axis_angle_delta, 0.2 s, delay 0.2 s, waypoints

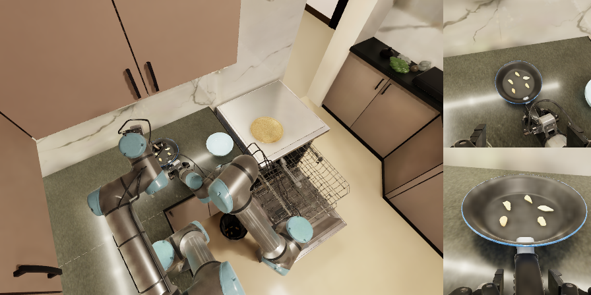R 506 246 724, 65 39 -66, 51 -86 0, 53. L 388 287 1133, 47 5 -88, 14 -99 2, 88. Camera -149 75 1960, 52 -10 -85, -18 -98 0

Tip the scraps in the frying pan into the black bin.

right position: 0.2 0.0 -0.1; rotation: -0.24 -0.51 0.83 0.7; gripper: 4.8
